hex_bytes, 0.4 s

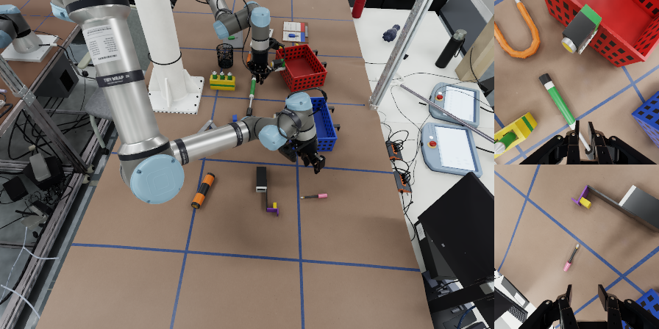R 253 902 625, 30 94 -13, -54 28 79, 53. L 71 917 1141, 4 100 -7, 80 -8 -60, 21. Camera 1014, 1 82 58, 100 -1 0

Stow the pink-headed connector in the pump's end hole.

82E6319516A67D8CAA61D8BF6B18798A286E367C48
